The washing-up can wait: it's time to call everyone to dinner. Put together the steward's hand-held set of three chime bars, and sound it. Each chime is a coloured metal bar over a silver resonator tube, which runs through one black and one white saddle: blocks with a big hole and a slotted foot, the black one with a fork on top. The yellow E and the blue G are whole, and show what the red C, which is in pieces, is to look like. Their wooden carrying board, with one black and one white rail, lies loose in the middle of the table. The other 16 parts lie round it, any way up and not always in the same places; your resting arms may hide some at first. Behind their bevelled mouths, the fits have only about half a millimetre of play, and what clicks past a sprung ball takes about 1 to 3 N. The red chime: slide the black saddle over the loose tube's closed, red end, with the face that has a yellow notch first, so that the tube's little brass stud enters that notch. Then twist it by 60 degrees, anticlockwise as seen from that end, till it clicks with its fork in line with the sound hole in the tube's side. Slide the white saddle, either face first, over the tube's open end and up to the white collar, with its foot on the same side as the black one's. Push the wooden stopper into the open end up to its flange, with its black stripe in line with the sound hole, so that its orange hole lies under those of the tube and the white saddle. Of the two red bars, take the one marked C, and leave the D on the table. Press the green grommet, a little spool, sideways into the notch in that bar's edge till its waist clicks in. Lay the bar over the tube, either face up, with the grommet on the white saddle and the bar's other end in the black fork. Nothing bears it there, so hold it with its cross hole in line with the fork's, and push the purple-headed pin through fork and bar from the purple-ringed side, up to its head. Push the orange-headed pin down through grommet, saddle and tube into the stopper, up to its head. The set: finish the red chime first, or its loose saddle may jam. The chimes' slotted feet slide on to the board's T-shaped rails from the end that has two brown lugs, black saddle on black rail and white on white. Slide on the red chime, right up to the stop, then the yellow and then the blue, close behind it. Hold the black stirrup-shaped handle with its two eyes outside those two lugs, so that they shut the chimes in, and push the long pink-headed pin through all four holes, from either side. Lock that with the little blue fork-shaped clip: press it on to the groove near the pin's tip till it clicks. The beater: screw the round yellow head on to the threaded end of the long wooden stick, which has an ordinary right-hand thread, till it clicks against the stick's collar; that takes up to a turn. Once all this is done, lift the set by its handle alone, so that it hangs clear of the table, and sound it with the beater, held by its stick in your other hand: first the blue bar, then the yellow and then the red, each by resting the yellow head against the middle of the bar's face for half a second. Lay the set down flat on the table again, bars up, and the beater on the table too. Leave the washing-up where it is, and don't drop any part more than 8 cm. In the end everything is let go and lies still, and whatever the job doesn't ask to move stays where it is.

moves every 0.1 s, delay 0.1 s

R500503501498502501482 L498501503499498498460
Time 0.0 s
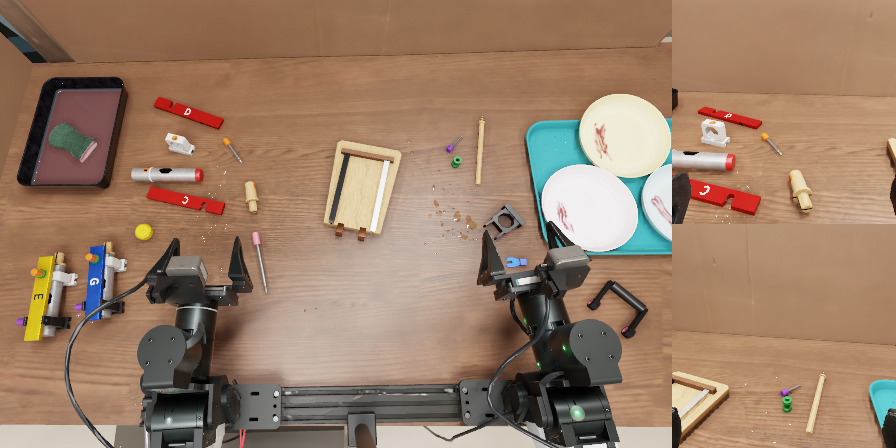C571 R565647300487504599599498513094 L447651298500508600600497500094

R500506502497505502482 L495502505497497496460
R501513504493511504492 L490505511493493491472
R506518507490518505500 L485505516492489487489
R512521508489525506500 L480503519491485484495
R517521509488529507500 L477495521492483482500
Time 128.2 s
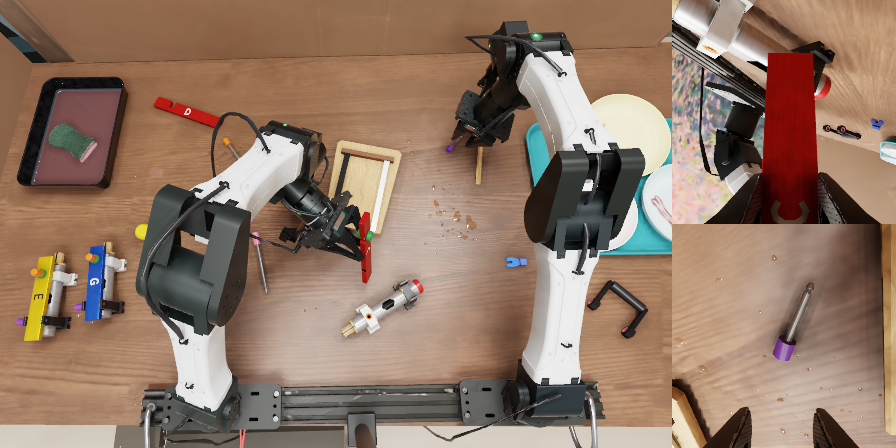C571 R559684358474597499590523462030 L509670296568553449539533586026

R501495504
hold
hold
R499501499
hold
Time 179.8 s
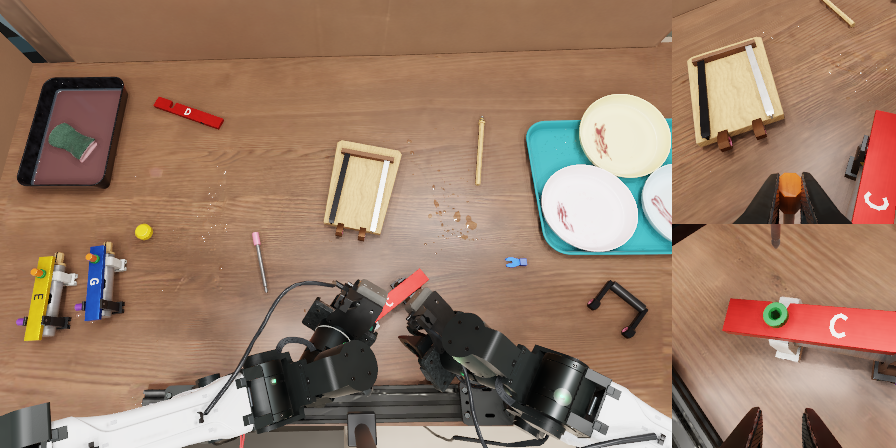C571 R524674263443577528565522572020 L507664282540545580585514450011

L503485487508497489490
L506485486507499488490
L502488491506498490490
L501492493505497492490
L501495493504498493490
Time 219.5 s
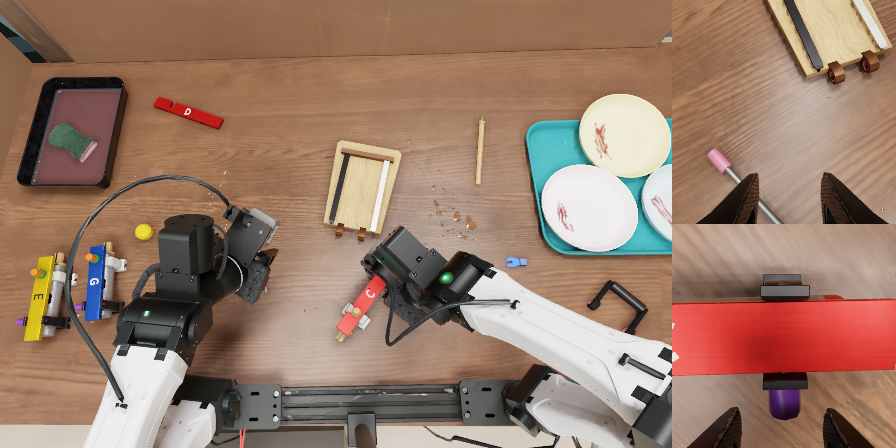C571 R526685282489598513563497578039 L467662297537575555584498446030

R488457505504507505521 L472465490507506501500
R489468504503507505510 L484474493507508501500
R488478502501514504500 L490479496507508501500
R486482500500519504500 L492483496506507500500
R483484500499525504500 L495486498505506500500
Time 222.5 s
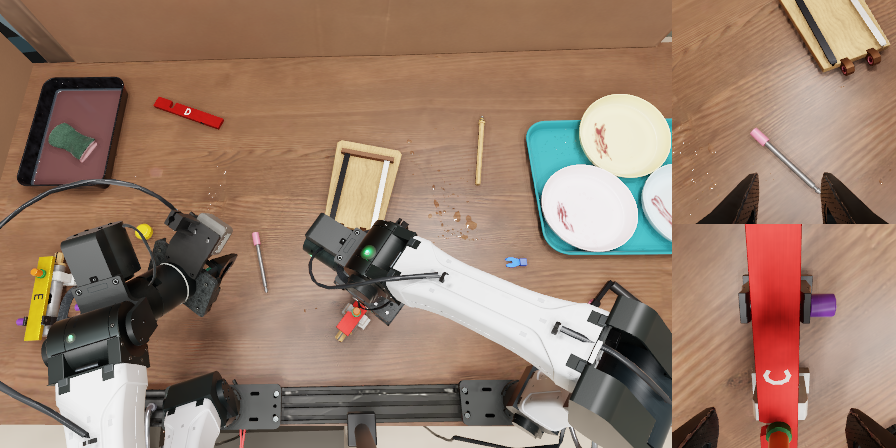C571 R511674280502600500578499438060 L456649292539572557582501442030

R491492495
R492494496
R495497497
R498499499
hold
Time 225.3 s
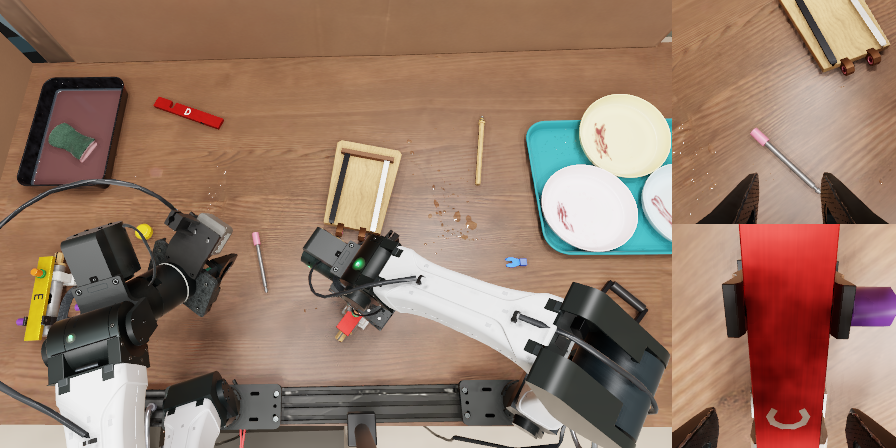C571 R509686279499600499579500439060 L456649292539572557582501442030

hold
hold
hold
hold
hold
R500500500500500500460
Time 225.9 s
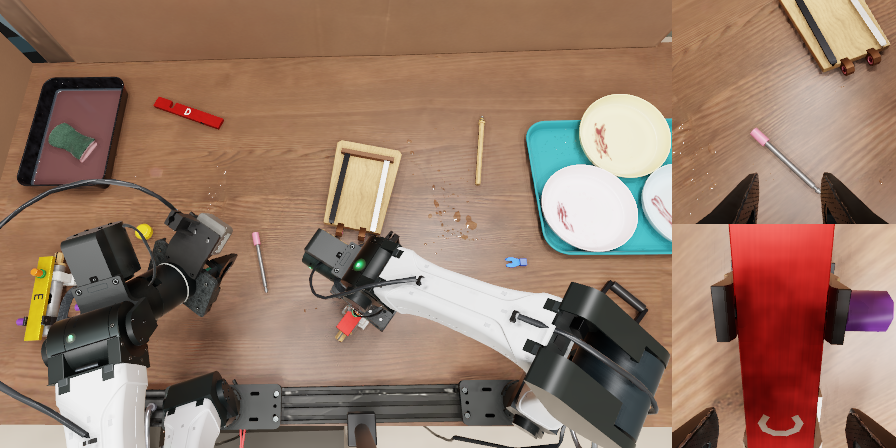C571 R509686279500600499580500440060 L456649292539572557582501442030

R500500500500500500460
R500500500500500500461
R500500500500500500475
R501494500500500499476
R501489500499500499476
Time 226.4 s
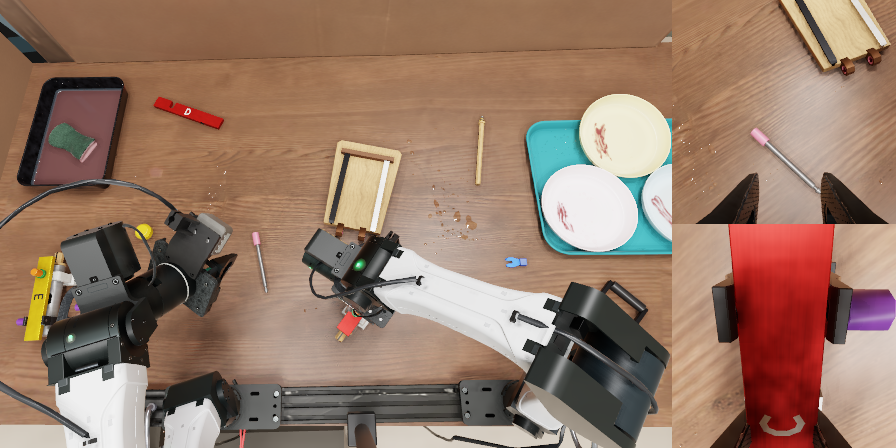C571 R509686279500600499580500440026 L456649292539572557582501442030

R500479506500497500490
R498470512501494501490
R490467523502487504490
R487468534504482506490
R488473537503477505490
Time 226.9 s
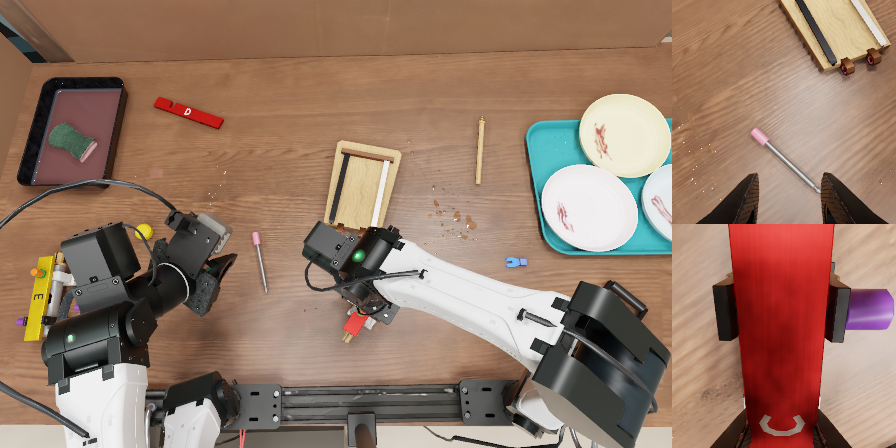C571 R511681280503600496584495446026 L456649292539572557582501442030

R491478535502473503490
R492480533502471503490 L505499500502501502500
R491480532503470504490 L509498500503501504500
R491480531503469504490 L518499500505502509500
R492480530503469503490 L525501499507502513500
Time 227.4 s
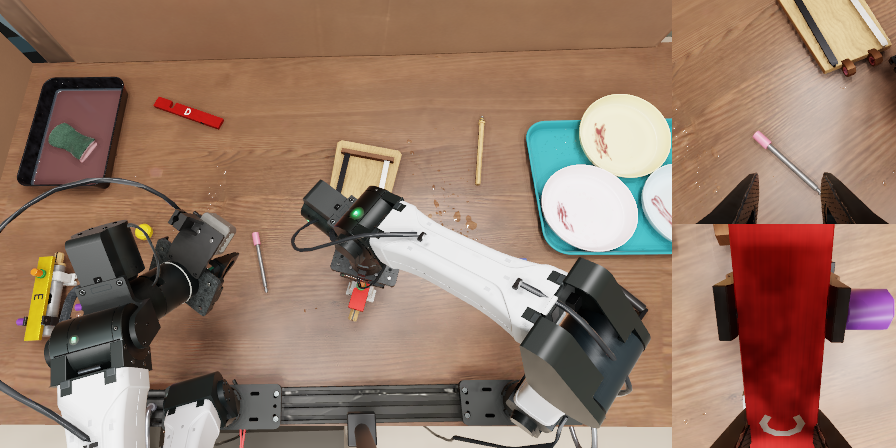C571 R509677291503600496597496475026 L457648293538571559580506441030

R492481528503469503490 L527508498507499516500
R493481527503470503490 L524519497506495518500
R493482526503470503490 L520526498506493520500
R494482526503470504490 L516530500507491521500
R494483524503470504490 L514531502510490522500
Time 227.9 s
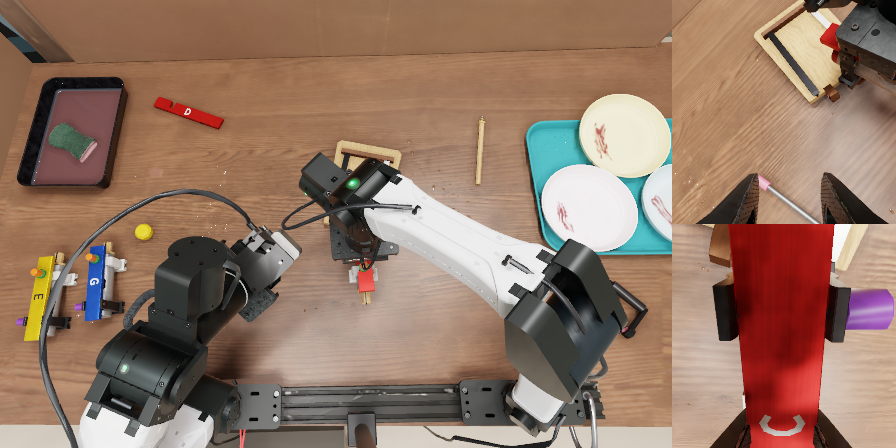C571 R508675298503600496599497512026 L475646292533567567568532434030

R494483522503470503490 L513533504511489523500
R493484519503470503490 L512537504512490524500
R493485518503470503490 L512537504514491524500
R495485515503478503490 L501528502510491519500
R496485514503479503490 L500528501510492518500
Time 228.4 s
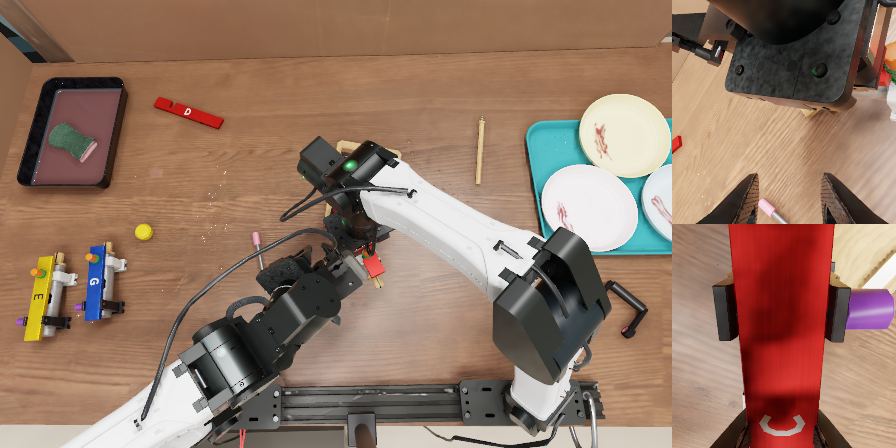C571 R506674303503600496588499547026 L489656293517563576555558440030

R496485514503479503490 L507528501512495517500
R496486513503482503490 L506530499510497516500
R496486512503482503490 L504534497510497518500
R496487512503481503490 L507534498511498518500
R495486512503482503490 L507534497510499518500
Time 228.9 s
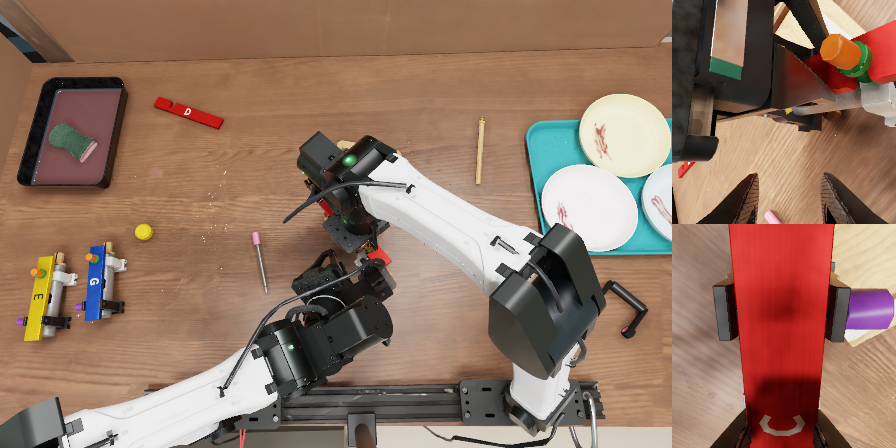C571 R506674304503600496574500567026 L497665294506554584545573449030

R495487511503481503490 L504536496510499519500
R494488510504480504490 L505534497511499518500
R494488509504482504490 L502531496509499518500
R494488507503479503490 L500523497508500515500
R493489505503476503490 L504514498509500511500
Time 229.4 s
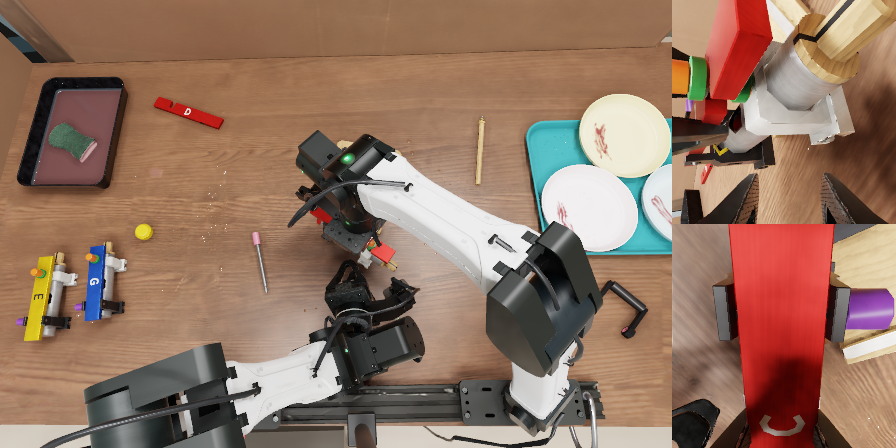C571 R506674304503600496556501583026 L503680293498547588529585456030

R493492503503473503490 L502507499507500508500
R493495502503472503490 L499502498505500506500
R494500502503477503490 L499496499505500503500
R497504501502483502490 L500496499504500502500
R498504500502488501490 L499497498503500502500
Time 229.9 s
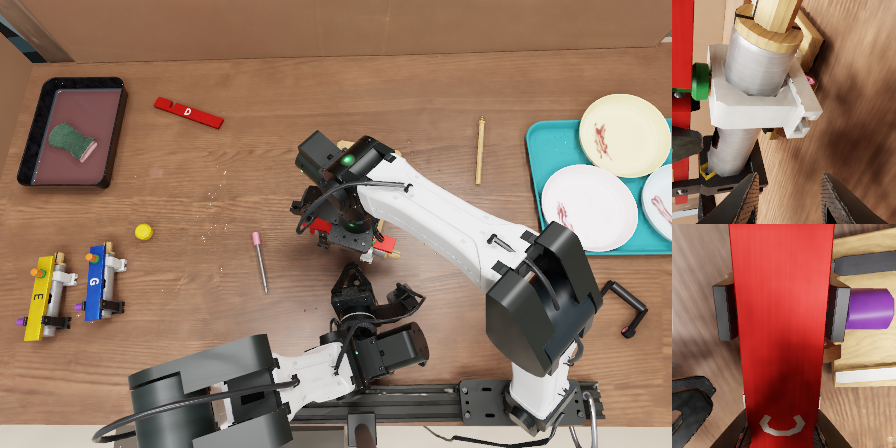C571 R505675305502600498530501595026 L504683294495543590523588459030

R497502500502491501490 L499498498503500502500
R497502502502495501490
R498502503501497501490
R499503504
R499502504
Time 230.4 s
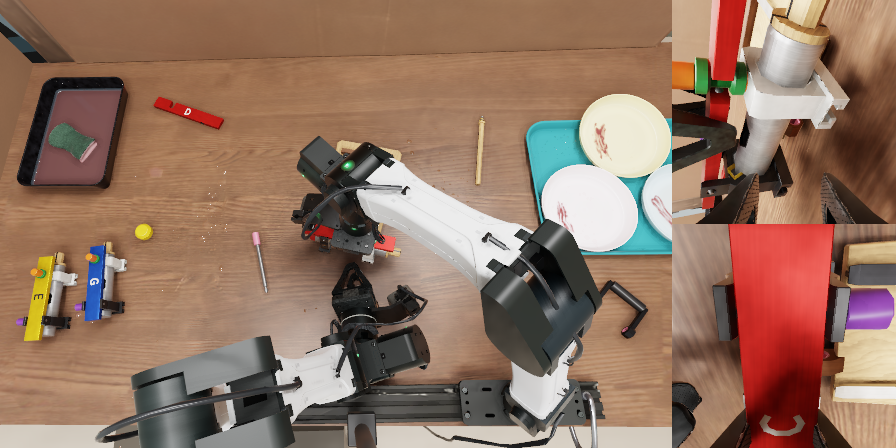C571 R505678305502600498522501597026 L504682293494540591522590462030

R499500503
R499498503
R499497503
R499496503
R499496503
